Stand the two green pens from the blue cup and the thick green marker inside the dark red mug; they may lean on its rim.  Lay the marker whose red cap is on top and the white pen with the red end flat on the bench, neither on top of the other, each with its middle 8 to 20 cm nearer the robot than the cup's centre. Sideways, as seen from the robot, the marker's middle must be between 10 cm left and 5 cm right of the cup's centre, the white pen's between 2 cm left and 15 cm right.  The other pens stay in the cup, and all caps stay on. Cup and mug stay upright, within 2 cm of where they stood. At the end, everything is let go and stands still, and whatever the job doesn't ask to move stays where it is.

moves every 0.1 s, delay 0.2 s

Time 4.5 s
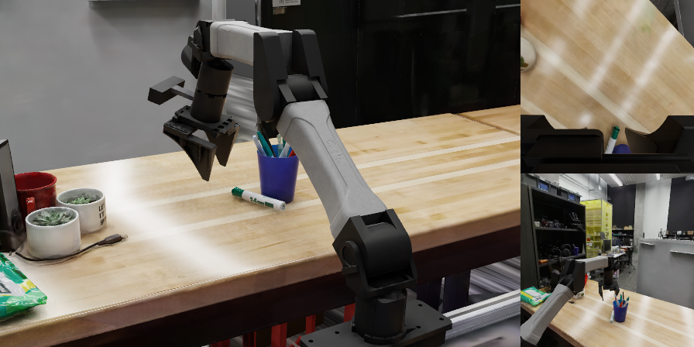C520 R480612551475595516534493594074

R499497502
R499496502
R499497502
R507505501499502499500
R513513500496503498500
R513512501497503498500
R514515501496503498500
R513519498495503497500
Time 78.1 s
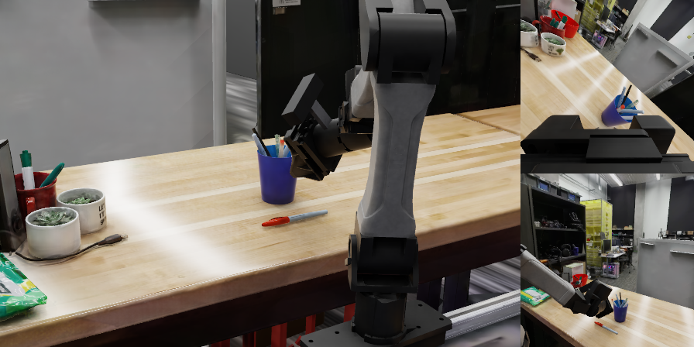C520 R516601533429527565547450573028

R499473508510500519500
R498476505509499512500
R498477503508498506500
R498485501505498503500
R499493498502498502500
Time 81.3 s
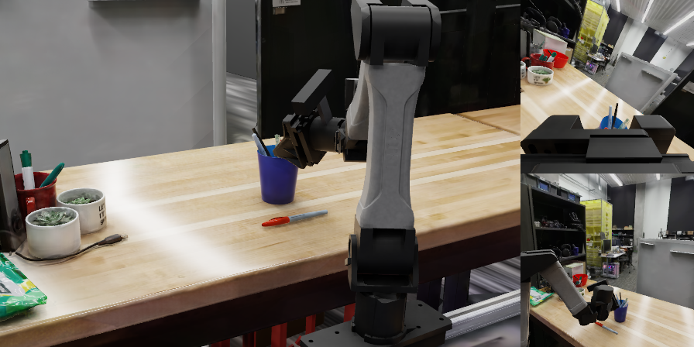C520 R508596543421507561552455573028

hold
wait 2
R500500500500500500472
R500500500500500500472
R500500500500500500486
R500500500500500500494
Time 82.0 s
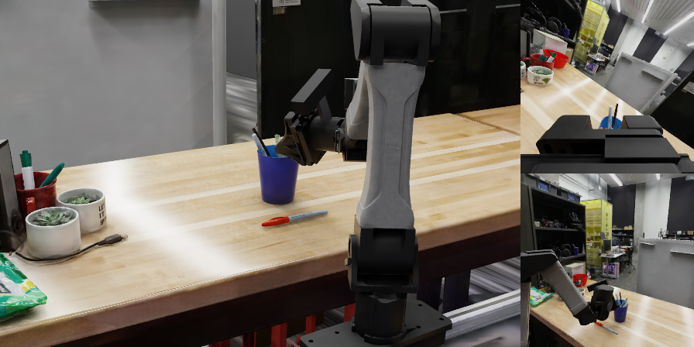C520 R508596543421507561552455573006

R500500500500500500494
R500500501500500500494
R500488494501501500494
R500476488503501500494
R501463478504501500494
R502454469506501500494
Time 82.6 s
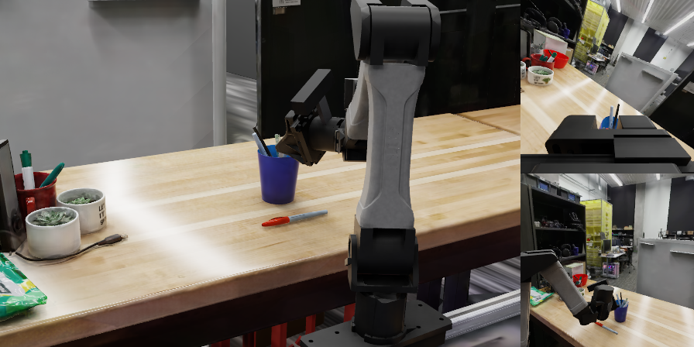C520 R508595543421507561552455573006

R502456460505501500494
R502466456501501500494
R503472454497501499494
R503474453494501498494
R504496462490501490494
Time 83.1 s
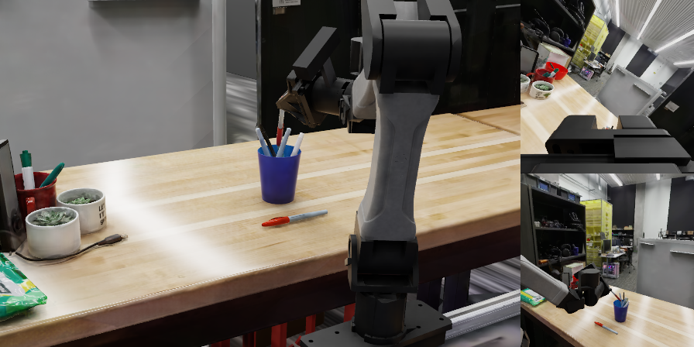C520 R508568529421496561552443564006

R504516474488500482494
R505533484486500476494
R506543485485500473494
R509545485486500471494
R512543485488500470494
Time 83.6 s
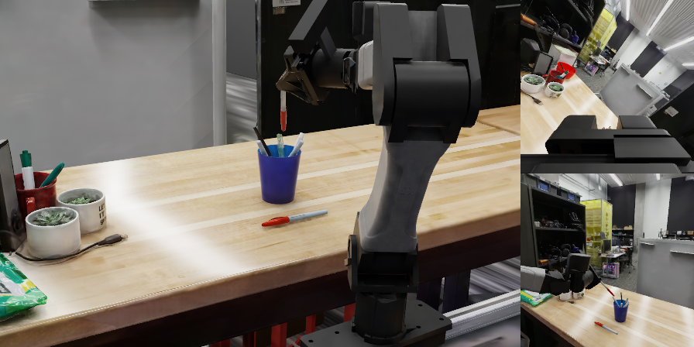C520 R507567521420516558538438569006

R515542487489500469494
R516542487490500468494
R518541488490500468494
R520538488491500468494
R522537490492500468494
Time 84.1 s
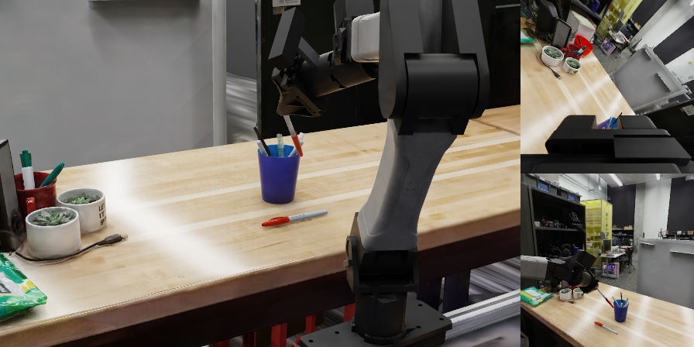C520 R509576519427543553517436575006

R524535490492500467494
R525534491492500467494
R526532492493499467494
R528531493493499467494
R529530494493499467494
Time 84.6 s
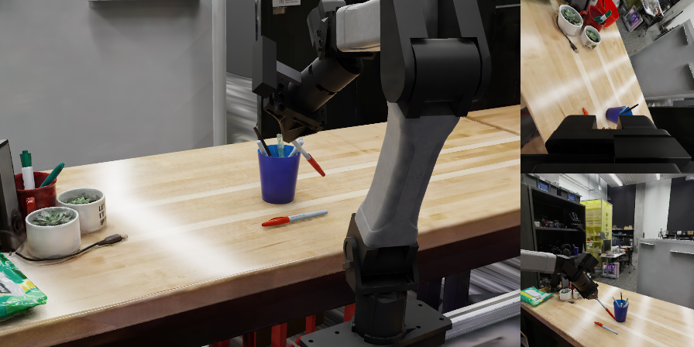C520 R513588517447572546491442581006

R530529495494499467494
R531527496494498468494
R532526497494498468494
R533525499494498467494
R532524500495497467494
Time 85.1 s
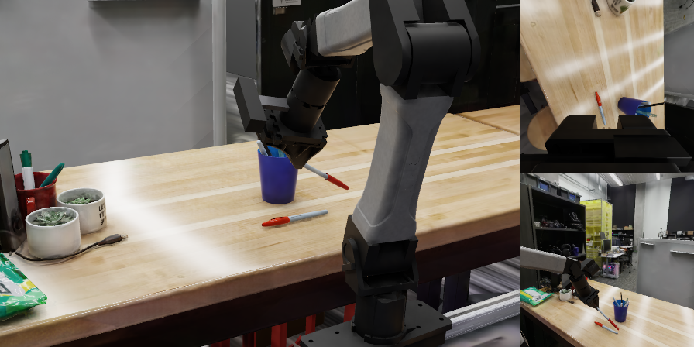C520 R520600517473589537470455584006

R533523501495497468494
R534522502495497468494
R534523502495497468494
R533524503494496469494
R531522503495496471494
